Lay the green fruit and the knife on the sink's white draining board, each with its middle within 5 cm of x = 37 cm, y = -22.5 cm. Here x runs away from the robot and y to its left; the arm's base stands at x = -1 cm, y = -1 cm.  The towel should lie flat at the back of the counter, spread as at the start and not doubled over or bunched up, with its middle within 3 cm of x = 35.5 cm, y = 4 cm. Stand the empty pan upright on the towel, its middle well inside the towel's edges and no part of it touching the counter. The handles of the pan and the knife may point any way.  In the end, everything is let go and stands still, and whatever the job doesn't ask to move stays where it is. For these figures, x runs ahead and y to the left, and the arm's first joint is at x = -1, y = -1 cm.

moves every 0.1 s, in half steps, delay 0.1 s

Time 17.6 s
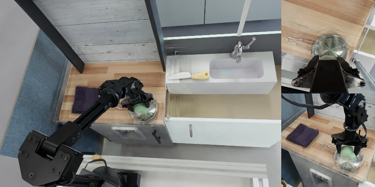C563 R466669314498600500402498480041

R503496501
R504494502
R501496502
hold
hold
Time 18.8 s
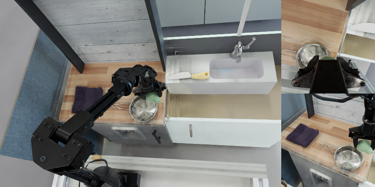C563 R478666323500600504401501488041

R543508522499512503500
R552504533502516503500
R563508538504520502500
R543510522501516502500
R539510527500514504500
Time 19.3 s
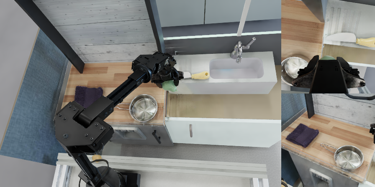C563 R490666331501600506400502497041

R546506542502516503500
R554508551504518502500
R536510529502512503500
R528512536501512502500
R529508548502514503500
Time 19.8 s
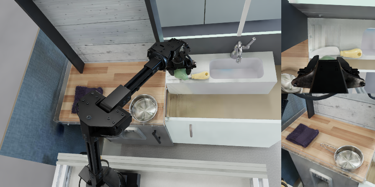C563 R500666341502600508400501508041

R527510549502510503500
R519512537499508503500
R510522527499506503500
R505530518501504502500
R501532513
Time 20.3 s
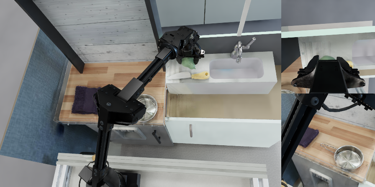C563 R506667350501600509401499516041

R499526513499504503500
R498522511
R497516509
R497514507
R496518505
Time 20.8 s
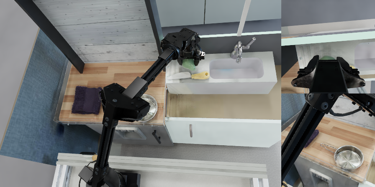C563 R507671351500600508402498518041

R496522505
R497520502
R497516502500502500514
R497510502500500500513
R495508503501500502508
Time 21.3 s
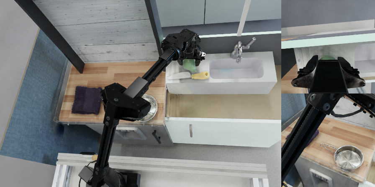C563 R507673352501600509402499518048

R495508503
R497508502
R497506502
R498506501
R498504501
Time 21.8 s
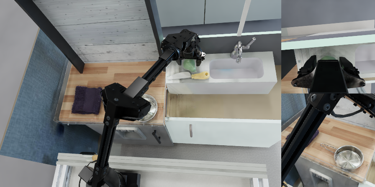C563 R507673352501600509402499518052

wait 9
R500472500
R501444497
R492446472
R484456449501502497500
R483458444
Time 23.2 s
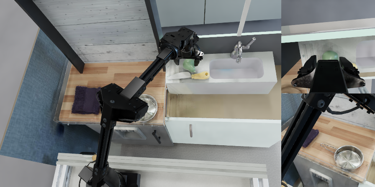C563 R504669349499600507402498518052

R469478451
R455490455499504498500
R447492455
R467492474
R459492484
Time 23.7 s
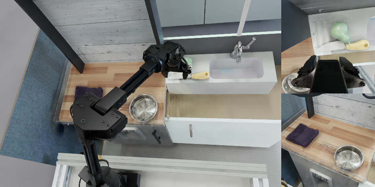C563 R495666337499600506402498520052

R443496485499502498500
R429496482
R452492493
R455494493499500498500
R444496494
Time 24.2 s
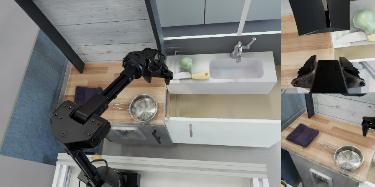C563 R481666334498600505402497522052

R429498493499498498500
R452496495
R455496496499498498500
R442498495
R428498496499498498500
